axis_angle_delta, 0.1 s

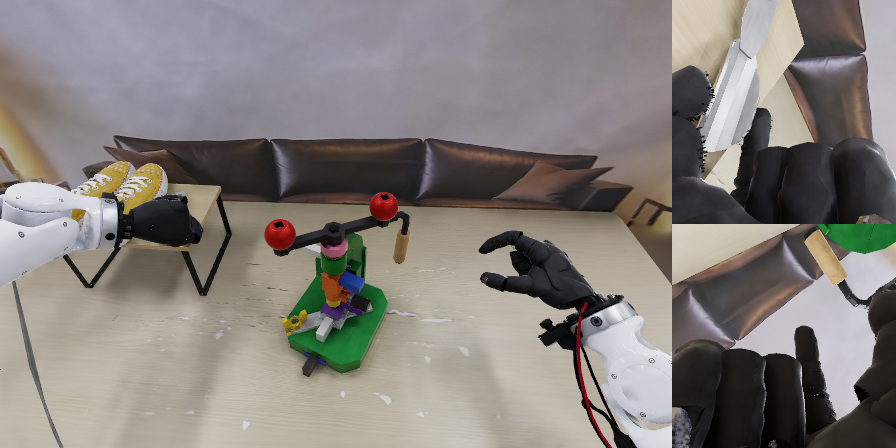R 464 -254 232, 23 96 -17, -97 24 0, 43, tips -51 -117 198, -30 -168 200, -42 -128 96, -29 -131 86, -8 -124 83. L 611 309 185, 62 22 -76, 33 -94 0, 35, tips -19 128 202, -12 169 187, -28 134 93, -16 135 89, 2 128 78. Camera 83 -17 686, 72 1 -69, 1 -100 -1

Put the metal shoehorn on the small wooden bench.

right position: 0.0 0.0 0.0; rotation: -0.35 -0.83 -0.44 0.1; gripper: 4.5; thumb: 0.0 0.0 0.0; index: 0.0 0.0 0.0; ring: 0.0 0.0 0.0
left position: 0.1 -0.2 -0.5; rotation: -0.43 0.13 -0.89 0.1; gripper: 0.0; thumb: 0.0 0.0 0.0; index: 0.0 0.0 0.0; middle: 0.0 0.0 0.0; ring: 0.0 0.0 0.0
